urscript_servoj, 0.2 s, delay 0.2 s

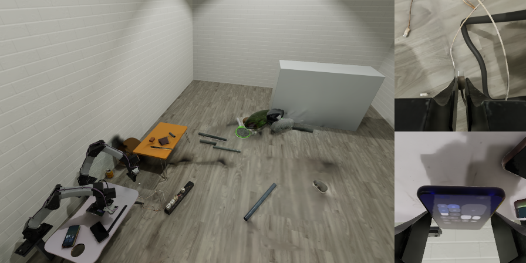R joints 38 139 124 -84 -5 38, 296 51 322, -17 -3 -99, 0 -100 3, 82. L joints 42 122 72 -26 36 57, 344 438 234, 53 -31 -79, -36 -92 12, 9. Camera 1237 -589 1611, -23 79 -56, 96 28 0
servoj([0.6718, 2.4203, 2.1623, -1.4654, -0.0819, 0.6645]) # right
rq_move(13) # right
servoj([0.7331, 2.1310, 1.2493, -0.4622, 0.6219, 0.9914]) # left
rq_move(228) # left

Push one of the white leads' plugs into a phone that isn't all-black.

servoj([0.6180, 2.3155, 2.0791, -1.4343, -0.1087, 0.8167]) # right
rq_move(60) # right
servoj([0.6460, 2.0257, 1.3316, -0.7577, 0.6236, 1.1041]) # left
rq_move(255) # left
